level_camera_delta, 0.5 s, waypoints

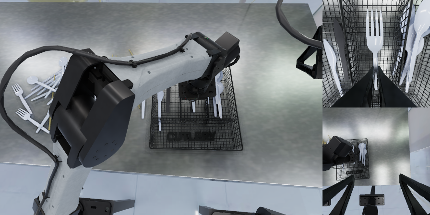R 264 241 189, 3 87 49, 100 1 -7, 98. L 79 522 294, 1 98 20, 100 0 -1, 9. Camera 560, -4 90 43, 100 5 0

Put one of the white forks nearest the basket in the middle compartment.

R500500500500500500501 L501514495499501501515
